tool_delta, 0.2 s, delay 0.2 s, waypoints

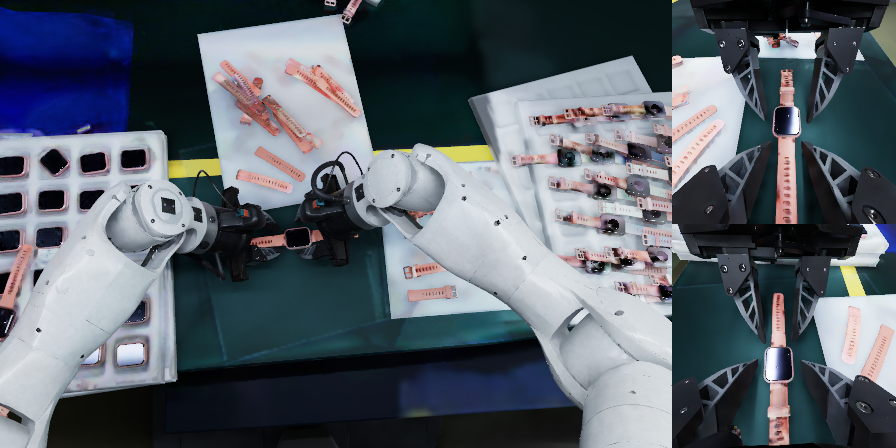R 1 832 235, -57 82 -8, -14 0 99, 52. L -53 836 227, 63 77 9, 15 0 -99, 36. Camera 851, 6 95 29, 100 -6 0

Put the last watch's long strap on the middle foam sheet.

R498499507500500500501 L497499504501500499500
